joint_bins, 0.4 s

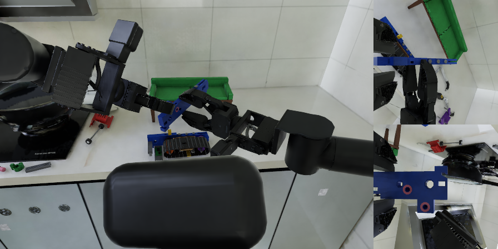R joints -101 -66 100 -130 9 15 -4, 525 -17 235, 64 77 2, -14 9 99, 44. L joints -130 55 -89 -117 144 47 40, 455 42 276, 64 -51 -58, -64 -77 -3, 29. Camera -67 20 562, 83 -7 -55, -8 -100 0

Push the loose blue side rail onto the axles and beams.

128 128 128 128 128 128 128 0 131 125 127 130 124 126 127 92
